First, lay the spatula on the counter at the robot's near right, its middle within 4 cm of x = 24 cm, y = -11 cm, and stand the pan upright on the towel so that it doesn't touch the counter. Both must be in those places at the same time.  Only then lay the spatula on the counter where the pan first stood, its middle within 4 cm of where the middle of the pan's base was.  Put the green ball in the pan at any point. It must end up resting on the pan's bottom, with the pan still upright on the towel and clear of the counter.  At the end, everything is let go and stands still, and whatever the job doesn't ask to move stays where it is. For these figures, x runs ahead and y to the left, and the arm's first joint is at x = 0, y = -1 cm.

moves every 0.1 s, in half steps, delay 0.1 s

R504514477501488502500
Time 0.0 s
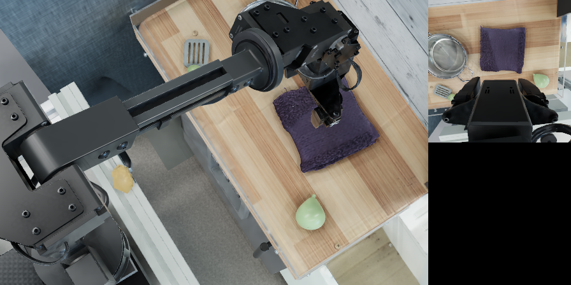C575 R527662307506600498456505589056

R504526454499472503500
R504532436498472505500
R504532436501470506500
R501520461502484503500
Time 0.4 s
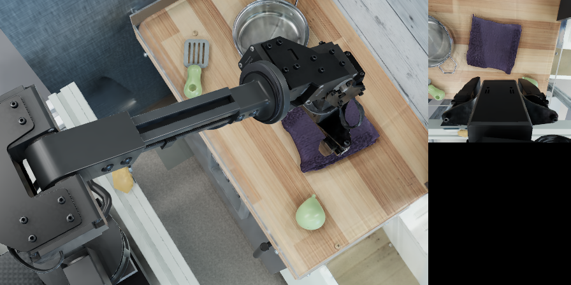C575 R529667298505600498439505579056

R501520461502484503500
R503530448502470503500
R500520459500484504500
R500520463500488504500
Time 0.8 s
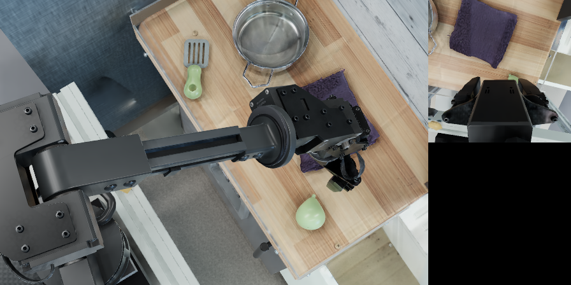C575 R530672289504600499427504569056

R502524462502478503500
R499524462500482504500
R500514475501492502500
R498514485501492502500
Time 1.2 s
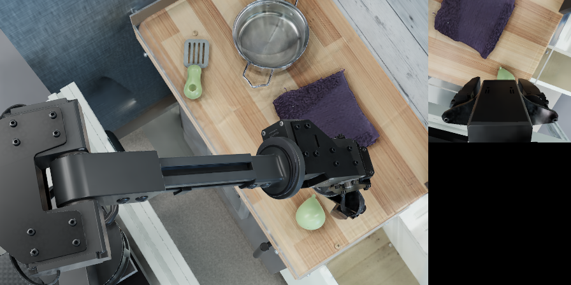C575 R531676282503600499420503559056

R498518488502488503500
R498518488502490503500
R499514489501494502500
R497512490501494502500
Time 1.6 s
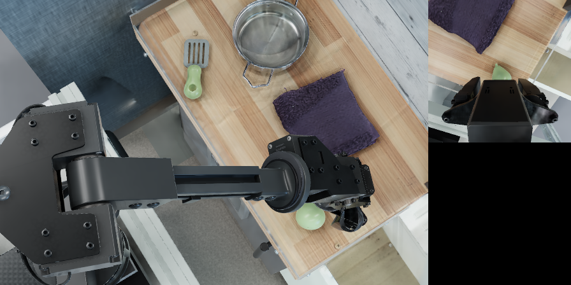C575 R531679279502600499416502554056

R496512493501492502500
R498512492501494502500
R498512492501494502500
R497508495
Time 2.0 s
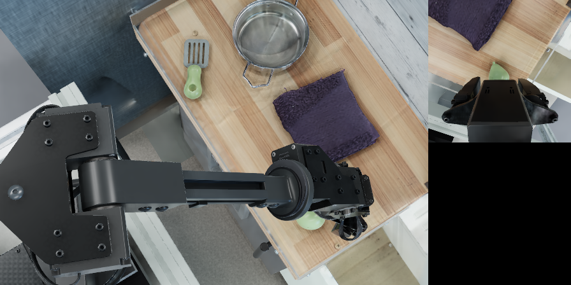C575 R531682277501600499414502551056

R496502497
R497500502
hold
hold
R497514504
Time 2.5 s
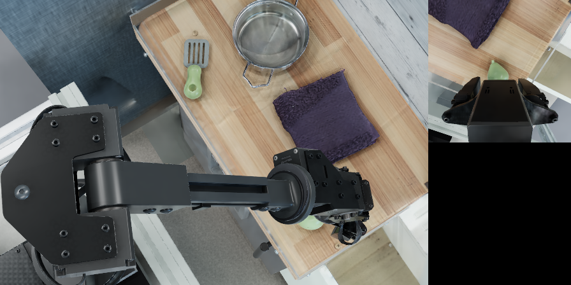C575 R531682277501600499414501551056

R495530507
R492532507
R494526506
R497518504
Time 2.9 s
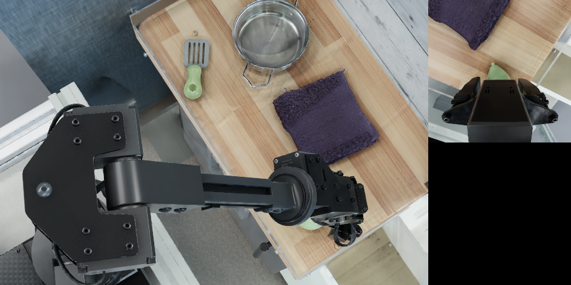C575 R531687277501600499414501551056

R496516505
R496510505501498502460
R497504504501498502460
R497500504500500500460
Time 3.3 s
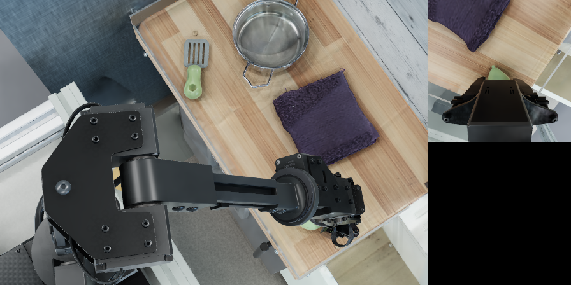C575 R531690277501600500414501551035

R497500504500500500472
R499500503500498500472
R499500503500498500472
R500480500
R502462499
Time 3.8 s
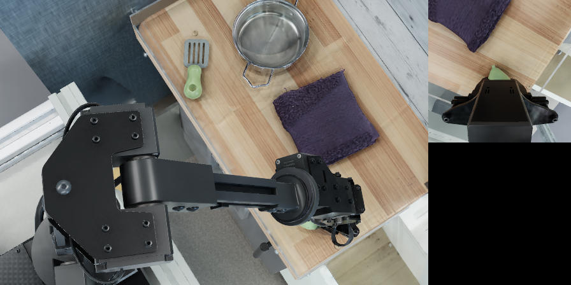C575 R531690277500600500414500551028

R506442499
R511430496
R511452496
R508482498
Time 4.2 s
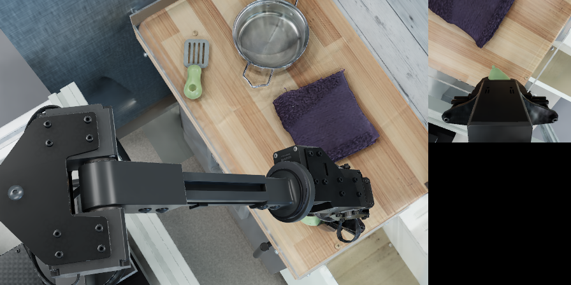C575 R530680277499600500414499550028

R503496498
hold
R502496499
R502496499
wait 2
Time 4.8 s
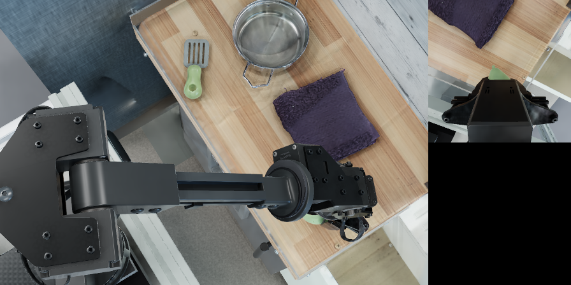C575 R531679277500600500414500550028

hold
R495498528
R486500558500498500490
R482500574
R483500576500494500490
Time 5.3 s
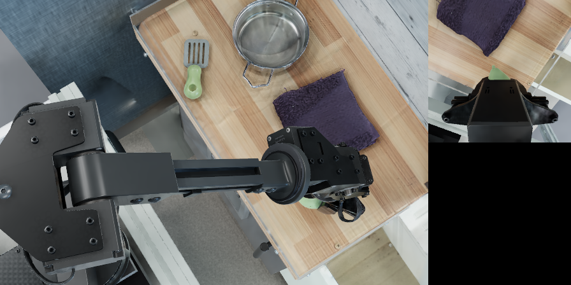C575 R529679284500600500414500550028

R484500571500492500490
R481502570500494500490
R481502572
R481504570498494501490
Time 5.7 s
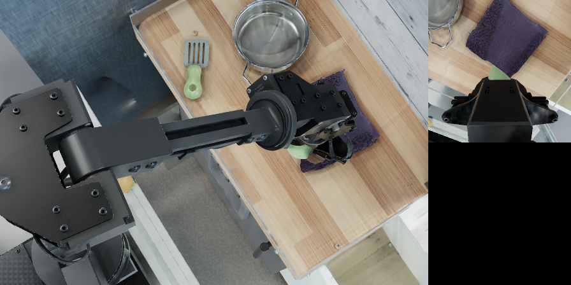C575 R527678298501600501412501548028

R481504570498494501490
R481504572498494501490
R481504570498494501490
R481504568
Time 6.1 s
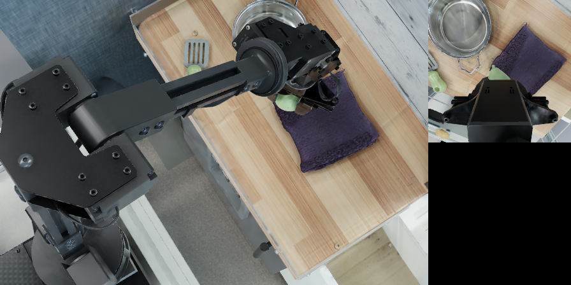C575 R524678312501600501411500546028

R481506568498496501490
R481506568498494501490
R483514564498494501490
R484522557
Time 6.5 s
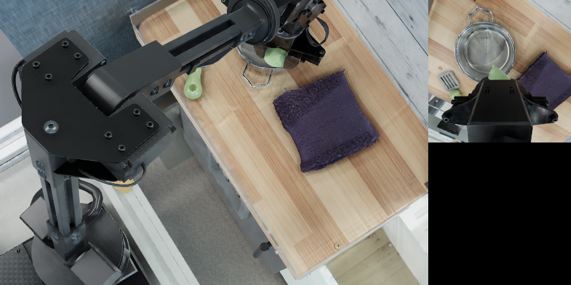C575 R521678326500600502410499543028

R485524547
R490518535497496499490
R496522521
R496528509
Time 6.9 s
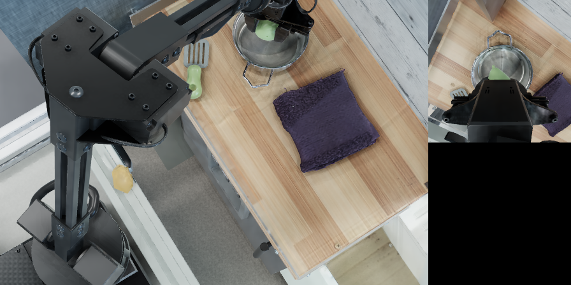C575 R518681335500600501409499541028

R498528505
R498522505
R500520504
R499514503
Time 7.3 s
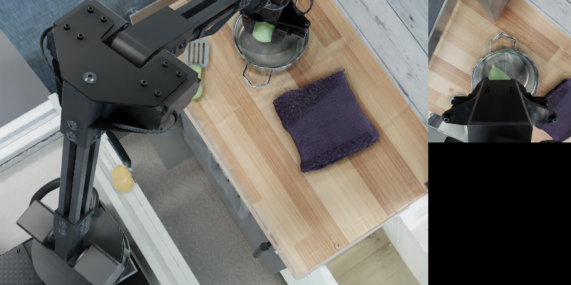C575 R518686336499600500409499541028

R499514503
R501516502
R500516500
R500510500500500500518
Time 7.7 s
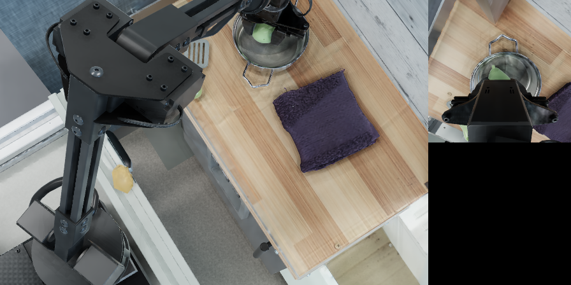C575 R518688337499600500409499541028

R500508500500500500518
R499508498499500498514
R499506498
R499506498
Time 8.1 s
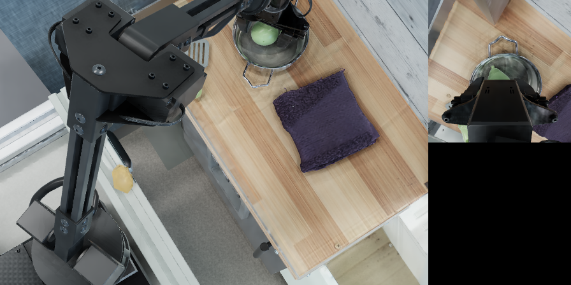C575 R518688337500600501409499541045

R500504500
R500504500
hold
hold
hold
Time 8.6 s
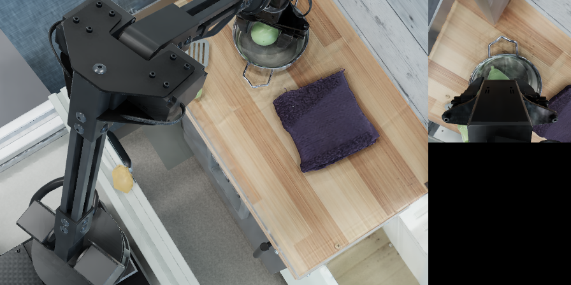C575 R518689337500600501409500541045

hold
R495476496
R491448491500498500500
R470450478500486500495
R452460467502476499495
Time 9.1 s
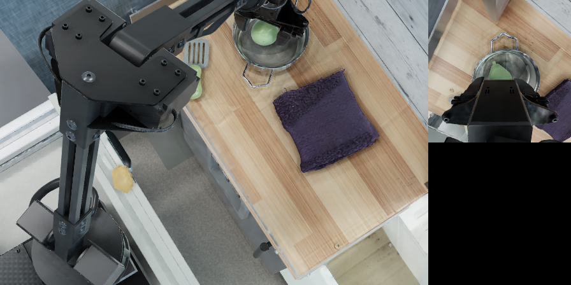C575 R517684336500600500408500540044

R454474466500478500500
R452484467500478500500
R449492466500476500500
R453496469500478500500
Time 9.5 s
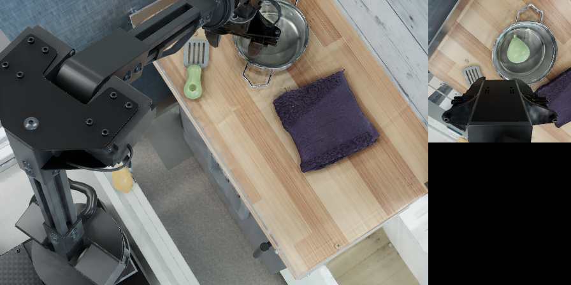C575 R507680328499600499403500526040

R470496482502486499500
R478502485502488499500
R478508485502488499500
R479508487500490500500
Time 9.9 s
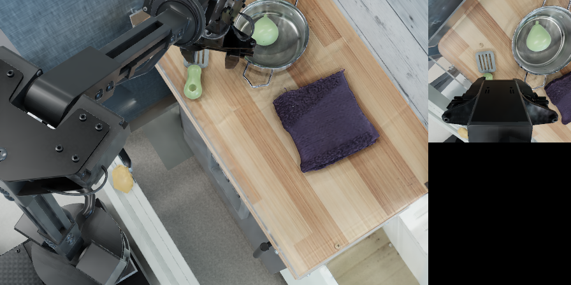C575 R500681324500600500401500517040

R483506489500490500500
R486504492500490500500
R488502491500492500500
R488504491500494500500
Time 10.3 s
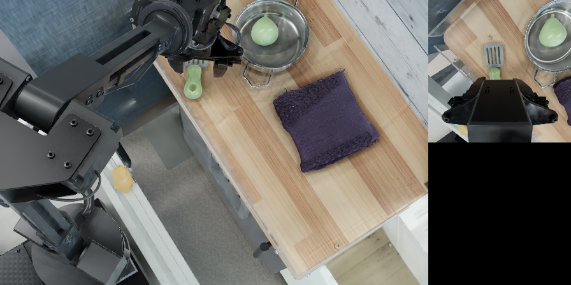C575 R497682322500600499401500512040

R489504492502494499500
R489502492502492499500
R493500495
hold
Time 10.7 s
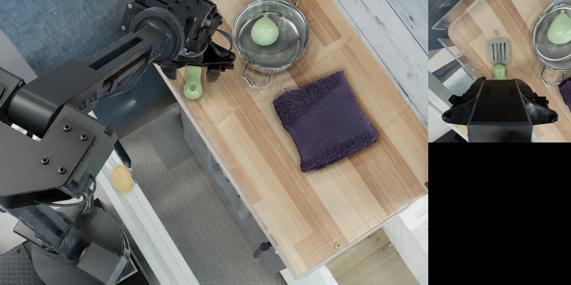C575 R495683321500600500400500509040

hold
hold
R503514496
R504532495
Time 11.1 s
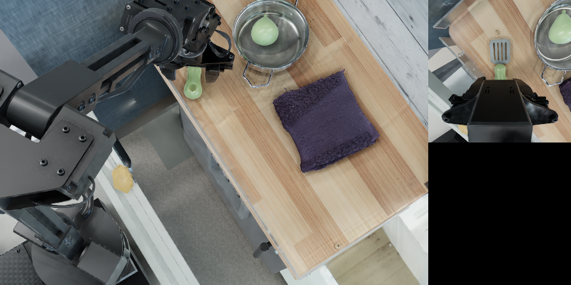C575 R495683321500600501400500507040

R503534494
R502534492
R502526495
R497524490495502503500
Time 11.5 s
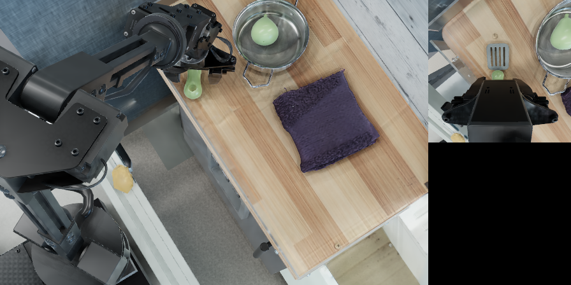C575 R496688322502600503400502506040

R495514491496500505460
R497508490496500505460
R500504496498502501476
R498502497498502501479
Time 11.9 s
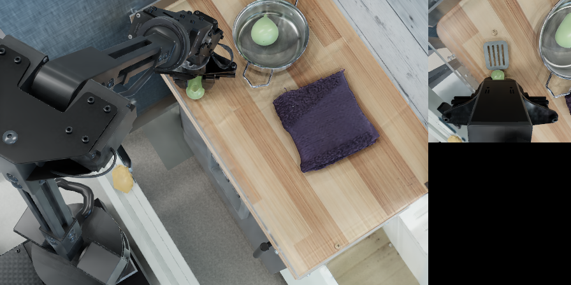C575 R496691321501600502400501506021

R498502497499502503479
R498502497499502503479
R499484498
R500468500
R502450503
R504436507
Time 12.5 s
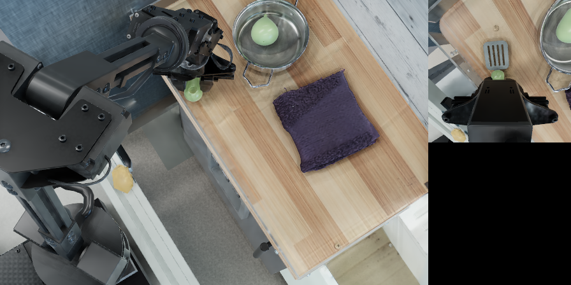C575 R495688319499600499400500506021

R504456511
R505482509
R502494503
R502494503
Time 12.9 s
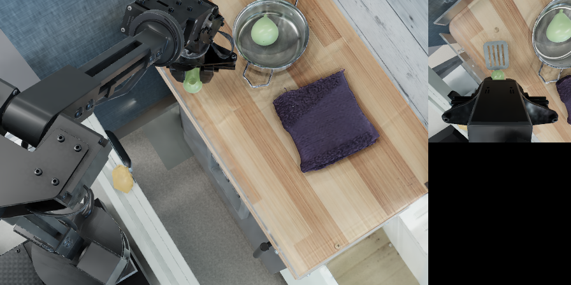C575 R495681320500600499400500506021

R502494503
R502496503
R502496503
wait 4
R516500475500510500490
R533502452500518500490
R530502458500516500490
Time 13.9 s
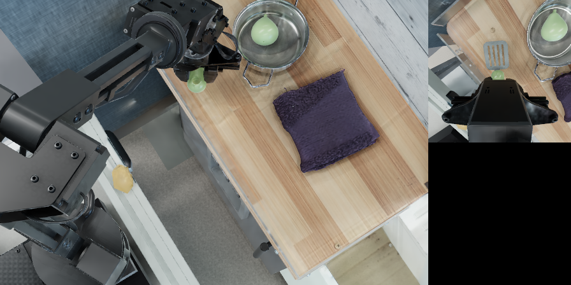C575 R498681318500600500400500509021

R529504454498516501490
R536504446500520500490
R543504437500526500490
R527502458500518500490
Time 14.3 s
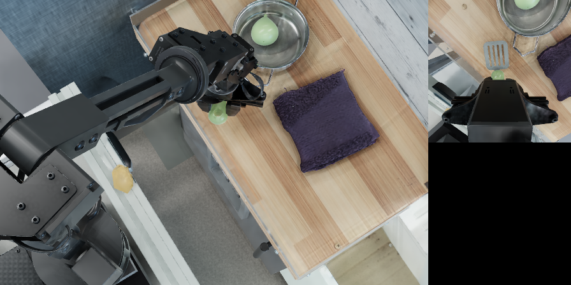C575 R505681308500600499402500520021

R527504458500516500490
R536504446500520500490
R542504436500526500490
R527504458500518500490
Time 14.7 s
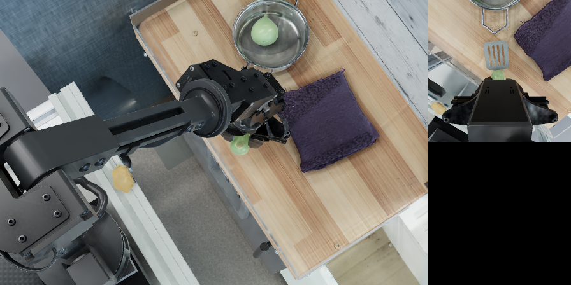C575 R511681299500600499405500531021

R524504457500518500490
R533506445500520500490
R542506436500524500490
R527506458500516500490
